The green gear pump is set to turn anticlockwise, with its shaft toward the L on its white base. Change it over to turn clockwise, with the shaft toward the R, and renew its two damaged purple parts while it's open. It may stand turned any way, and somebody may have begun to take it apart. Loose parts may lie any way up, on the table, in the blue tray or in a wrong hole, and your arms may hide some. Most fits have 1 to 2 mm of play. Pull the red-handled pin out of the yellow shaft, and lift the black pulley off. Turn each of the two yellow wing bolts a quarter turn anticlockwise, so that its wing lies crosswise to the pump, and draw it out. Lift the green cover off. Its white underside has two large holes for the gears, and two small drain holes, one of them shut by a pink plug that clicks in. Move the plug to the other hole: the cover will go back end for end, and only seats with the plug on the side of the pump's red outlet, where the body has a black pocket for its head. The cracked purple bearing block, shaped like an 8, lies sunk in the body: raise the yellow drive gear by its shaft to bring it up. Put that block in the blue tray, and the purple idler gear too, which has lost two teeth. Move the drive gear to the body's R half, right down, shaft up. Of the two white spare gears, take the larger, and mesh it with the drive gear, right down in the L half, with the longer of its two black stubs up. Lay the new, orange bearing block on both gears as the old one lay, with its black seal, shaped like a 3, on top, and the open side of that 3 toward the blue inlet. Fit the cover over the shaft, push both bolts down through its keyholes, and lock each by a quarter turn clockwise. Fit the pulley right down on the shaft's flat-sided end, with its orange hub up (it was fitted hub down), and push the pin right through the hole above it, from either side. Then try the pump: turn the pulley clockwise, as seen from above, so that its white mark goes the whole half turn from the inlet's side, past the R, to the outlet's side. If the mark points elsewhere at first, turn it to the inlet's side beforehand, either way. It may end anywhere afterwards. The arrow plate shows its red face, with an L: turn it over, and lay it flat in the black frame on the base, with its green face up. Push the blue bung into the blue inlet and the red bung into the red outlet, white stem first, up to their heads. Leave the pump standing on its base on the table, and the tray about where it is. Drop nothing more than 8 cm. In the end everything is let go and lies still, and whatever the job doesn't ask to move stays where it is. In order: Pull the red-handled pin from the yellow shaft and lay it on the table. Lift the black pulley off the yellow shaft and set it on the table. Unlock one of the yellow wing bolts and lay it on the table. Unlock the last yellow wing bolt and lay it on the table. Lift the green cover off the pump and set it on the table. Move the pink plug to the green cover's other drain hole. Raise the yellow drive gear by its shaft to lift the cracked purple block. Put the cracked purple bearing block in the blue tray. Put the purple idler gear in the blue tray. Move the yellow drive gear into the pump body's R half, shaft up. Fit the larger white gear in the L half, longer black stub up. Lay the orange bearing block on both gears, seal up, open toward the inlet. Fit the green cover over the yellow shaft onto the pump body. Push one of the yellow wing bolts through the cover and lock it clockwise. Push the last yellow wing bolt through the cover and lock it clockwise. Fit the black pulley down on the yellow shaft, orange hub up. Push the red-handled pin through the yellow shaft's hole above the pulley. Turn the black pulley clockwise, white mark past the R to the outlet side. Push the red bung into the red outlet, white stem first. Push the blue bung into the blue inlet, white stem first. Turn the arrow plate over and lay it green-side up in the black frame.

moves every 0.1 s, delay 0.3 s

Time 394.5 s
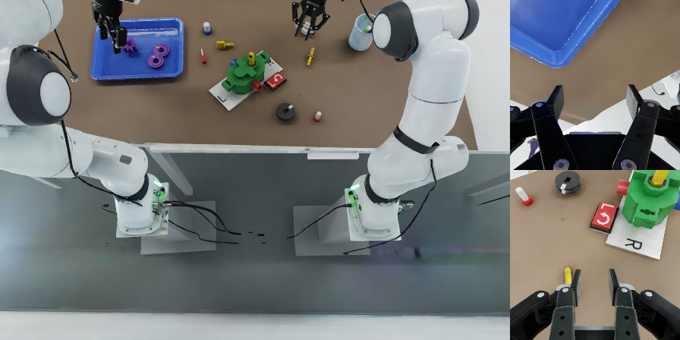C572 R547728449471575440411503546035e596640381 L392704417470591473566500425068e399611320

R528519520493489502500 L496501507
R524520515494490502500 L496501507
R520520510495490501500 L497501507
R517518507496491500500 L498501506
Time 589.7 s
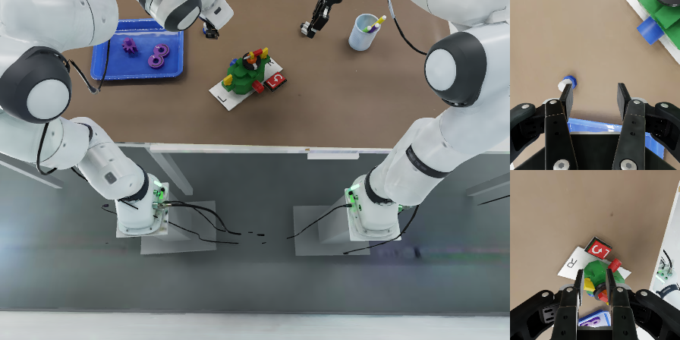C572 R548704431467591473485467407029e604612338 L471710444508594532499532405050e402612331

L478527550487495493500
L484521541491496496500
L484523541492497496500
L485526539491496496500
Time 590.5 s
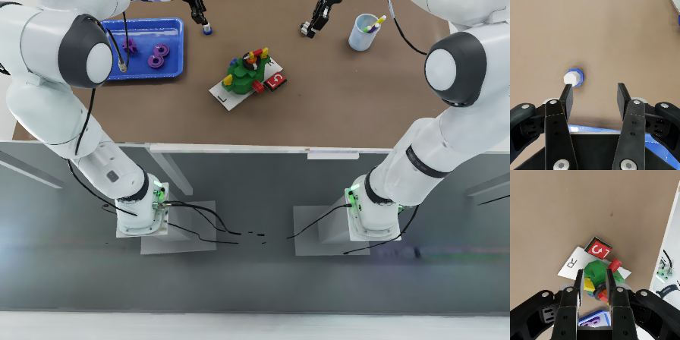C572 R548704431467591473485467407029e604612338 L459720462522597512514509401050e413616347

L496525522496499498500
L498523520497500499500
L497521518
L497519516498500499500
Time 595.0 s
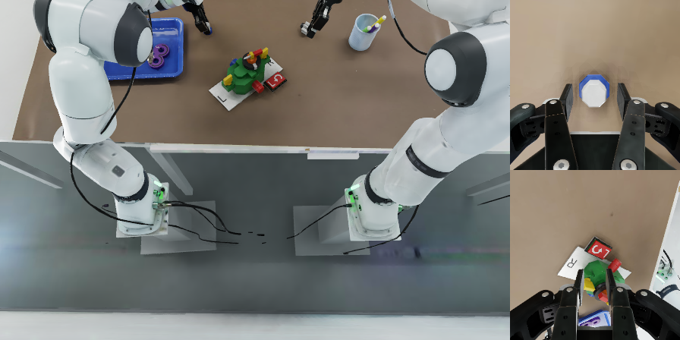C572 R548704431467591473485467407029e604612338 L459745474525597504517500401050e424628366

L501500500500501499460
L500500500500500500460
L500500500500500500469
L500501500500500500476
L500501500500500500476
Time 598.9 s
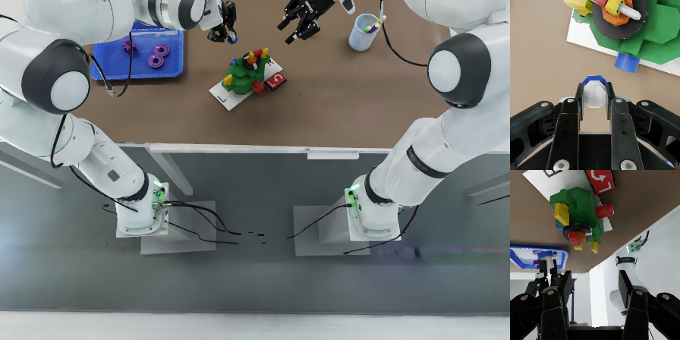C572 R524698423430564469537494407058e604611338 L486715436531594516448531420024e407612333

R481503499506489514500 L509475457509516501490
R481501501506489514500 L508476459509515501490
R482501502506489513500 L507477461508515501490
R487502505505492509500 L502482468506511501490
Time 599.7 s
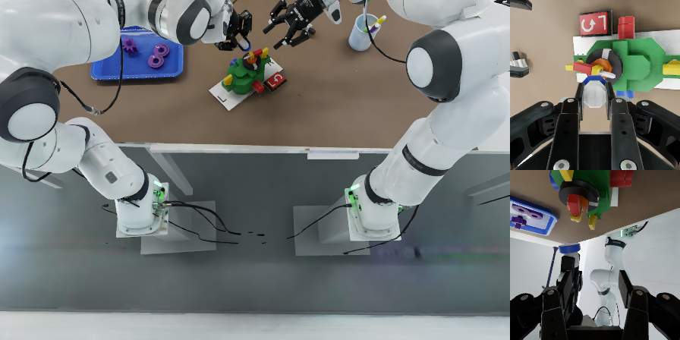C572 R514698418422547459553515416058e597613342 L496703419536591519427540445024e398611322

R486506501503495505500 L497488478504506501490
R489505503503496504500 L495490481503505501490
R489506503502497503500 L493491482503504501490
R489506502502498502500 L493492482502504501490
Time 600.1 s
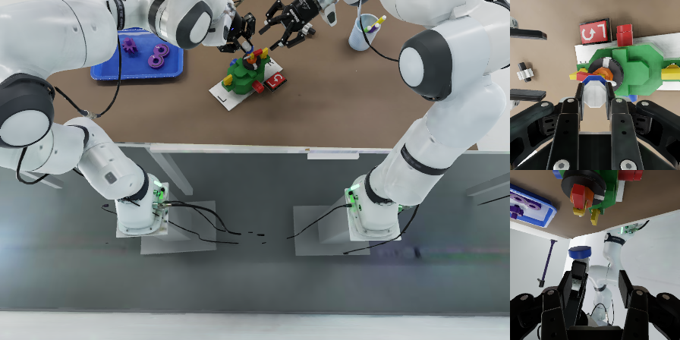C572 R511698417421543457555520419058e594614344 L498701416536591520424541450024e397611320

R488507501502498501500 L494492482502504501490
R489507501502498501500 L494492482502504501490
R491507503502498501500 L493493483502503501490
R492506504 L491493484
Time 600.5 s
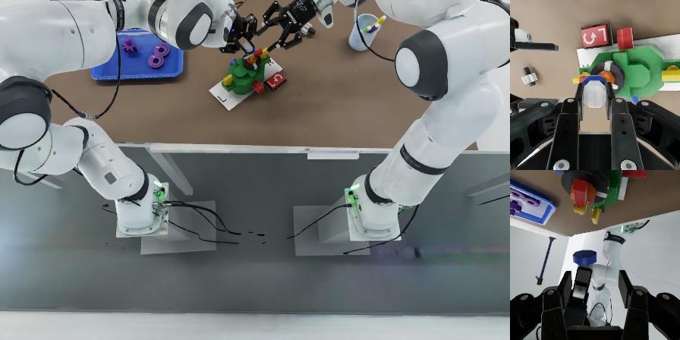C572 R509698416421542456556521419058e593615344 L499700414537591520422542453024e396611320

R493506505 L490494486
R494505505503499501500 L490494486
R494505506503499501500 L490494487
R494505506503499501500 L490494487
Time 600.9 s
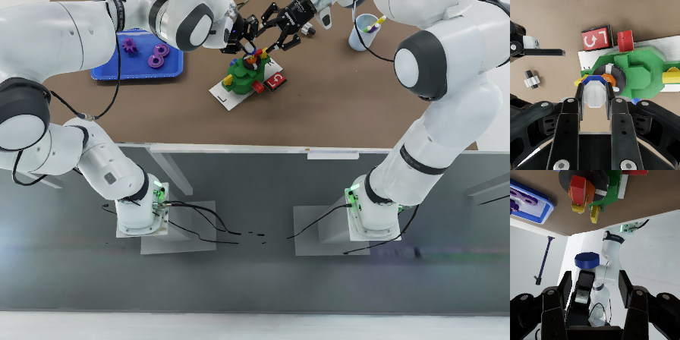C572 R508699416421542455556521420058e593615344 L500700413537591520422542455024e395611319

R494505506 L490494487
R494505506 L490494487
R494505506 L490494487
R494505505 L491494487
R495505504 L493494490
R497503502 L495495494
R498502501 L497497498
hold
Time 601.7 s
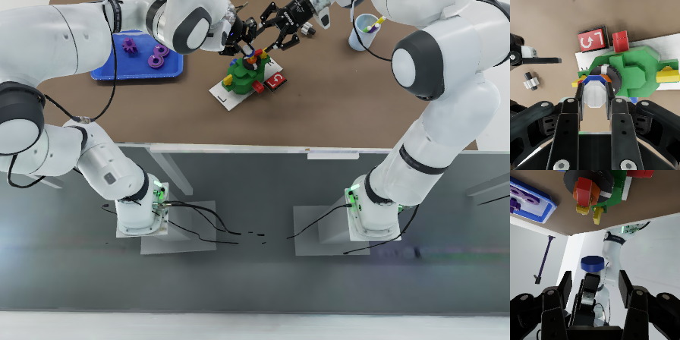C572 R507700417421542456556523420058e592615345 L498699411537591521420542458024e393612317

hold
hold
hold
L501498500
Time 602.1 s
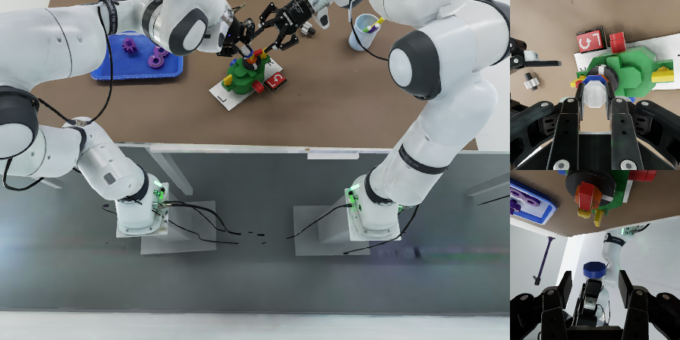C572 R507700417421542456556523421058e591616345 L497699410537591521420542457024e391612316

L501498501
L501498501
L501498501
L501498501
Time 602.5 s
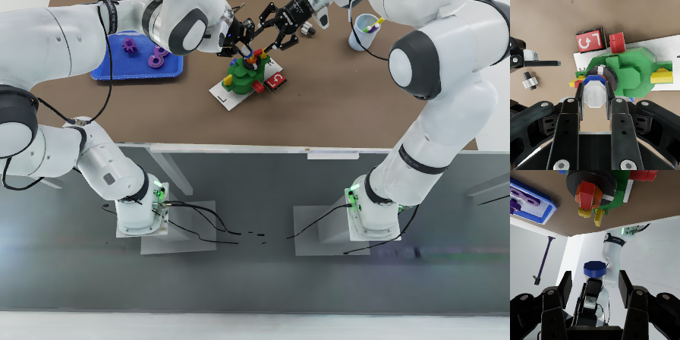C572 R507700417421542456556523421057e591616345 L497699410537591521421542456024e391612316

L501498501
hold
hold
hold
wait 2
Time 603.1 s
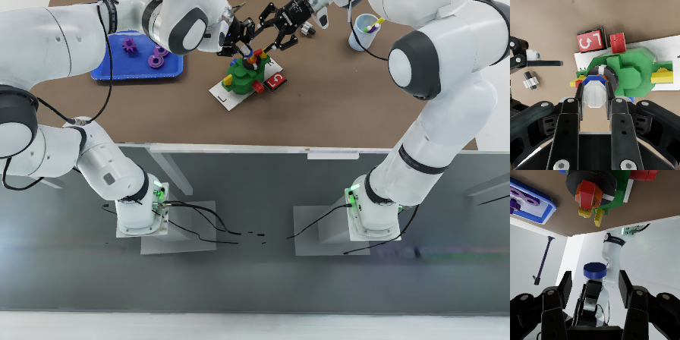C572 R506700417421542456557523421057e591616345 L497698410537591521421542456024e391612316

hold
R496501498
R491502495
R486505492
R484507491
R485508490
R488507491
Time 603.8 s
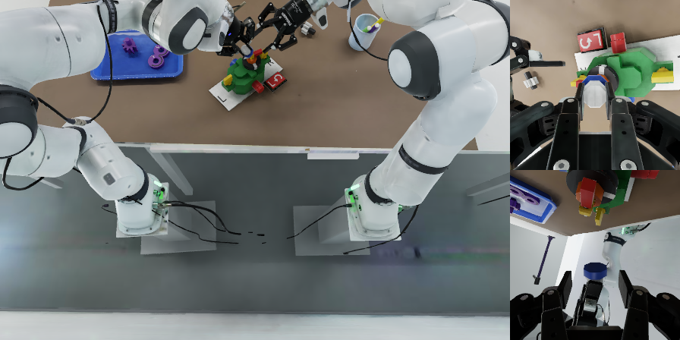C572 R505700416421542456557523421057e590616345 L497698410537591521421542456024e391612316

R491507492
R493506493
R493506492
R494505493
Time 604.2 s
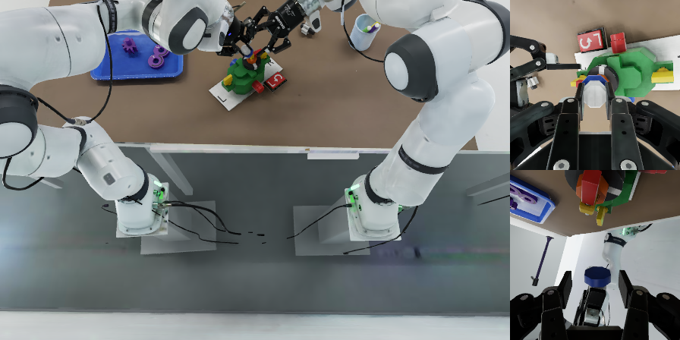C572 R500702414421543455557523421057e588616345 L497698410537591521421542456024e391612316

R494505492
R494506492
R496505493
R498504493
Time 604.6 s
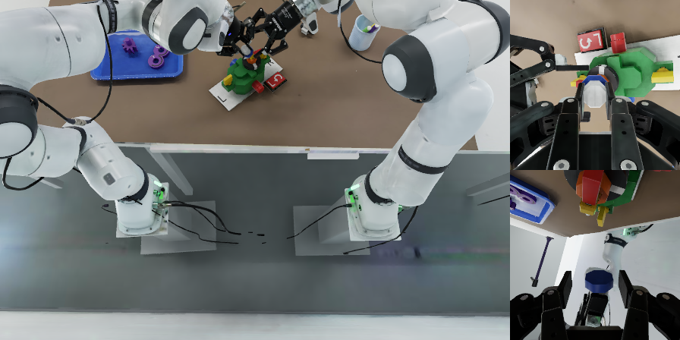C572 R498703414421543455557523421057e588616345 L497698410537591521421542456024e391612316

R500503494
R500502495
R500502495
R500502495
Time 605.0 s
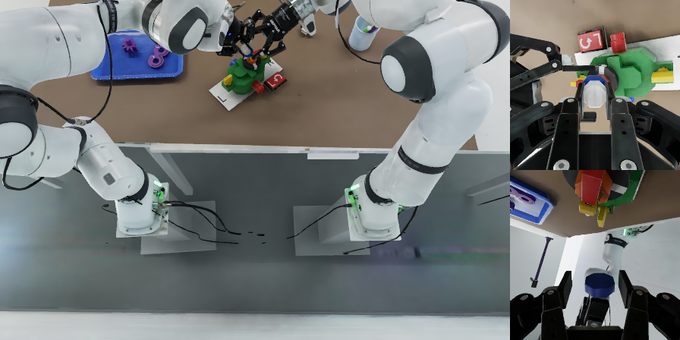C572 R497703413421543455557523421057e587616345 L497698410537591521421542456024e391612316

R500502495
R500502495
R501501495
R502499496
R502497497
R502496498
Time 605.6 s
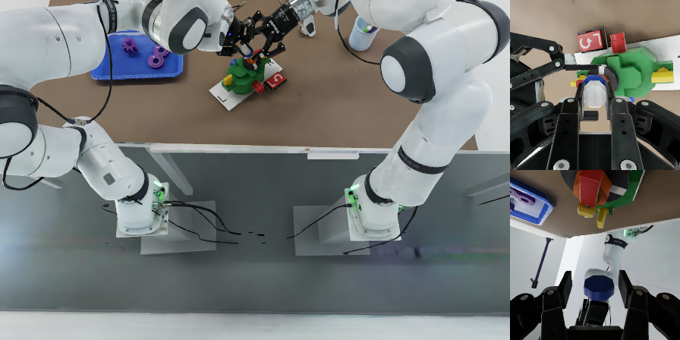C572 R497705413421543456557523421057e587616345 L497698410537591521421542456024e391612316

R502495499
R502495499
R503495499
R503495499
R503495499
R503495499
R503495499
R503495499
R502495498
R502496498
R501498498
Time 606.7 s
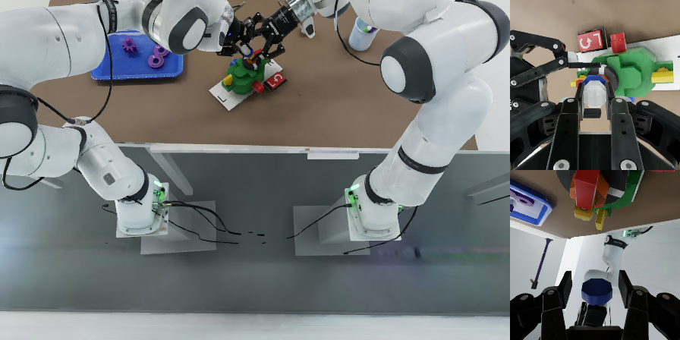C572 R497705412421543456557523421057e587616345 L497698410537591521421542456024e391612316

hold
hold
hold
hold
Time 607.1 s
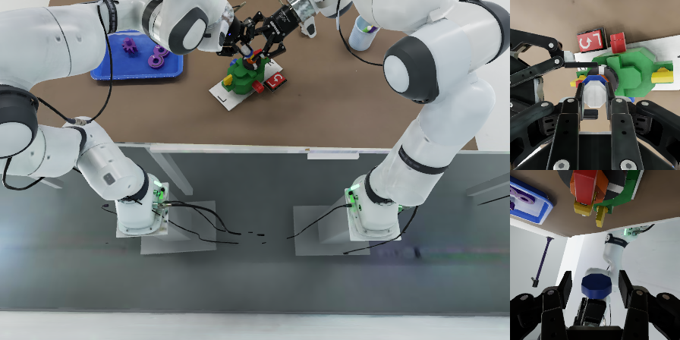C572 R497704412421542456556523421057e588616345 L497698410537591521421542456024e391612316

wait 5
R501500500500500499460
R501500500500500499460
R501500499500499499460
R501500499500499499460
R500500499500499500465
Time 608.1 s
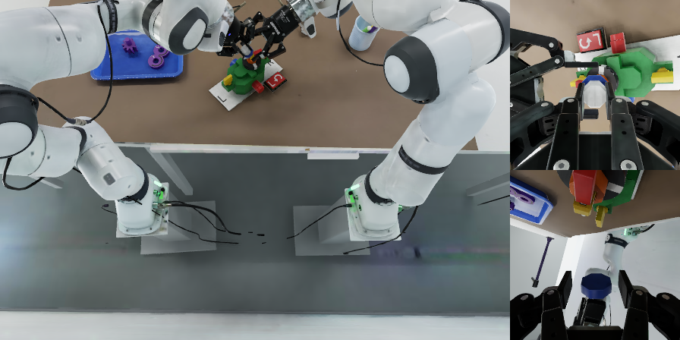C572 R497704412421542456556523421041e588616345 L497699410537591521421542456024e391612317

R500500499500499500465
R500500499500499500465
hold
hold
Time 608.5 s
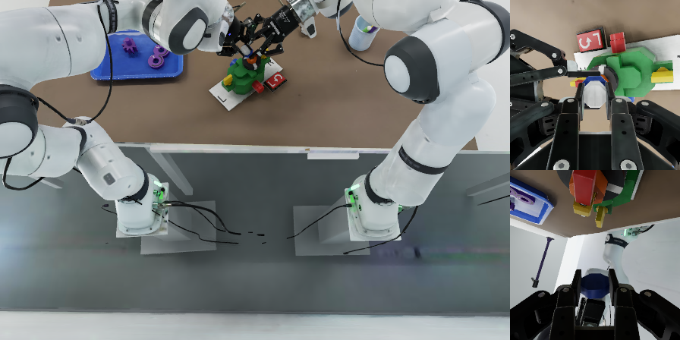C572 R497704412421542456556523421035e588616345 L497699410537591521421542456024e391612316

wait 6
L500500500500500500514
L500500500500500500513
L500500500500500500513
L500500500500500500506
hold
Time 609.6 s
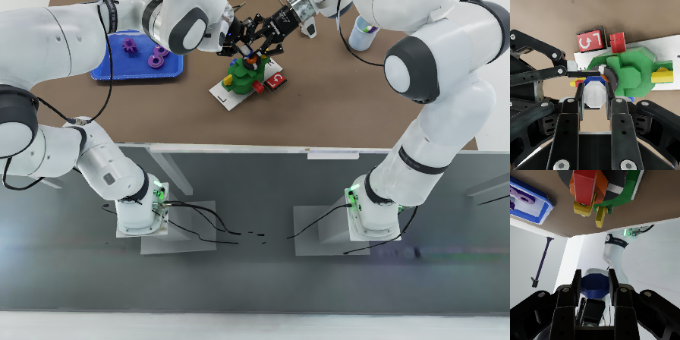C572 R497704412421542456556523421035e588616345 L497699410537591521421542456028e391612316

R502500502
R502500502
R501500502
R501500502
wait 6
L498496500
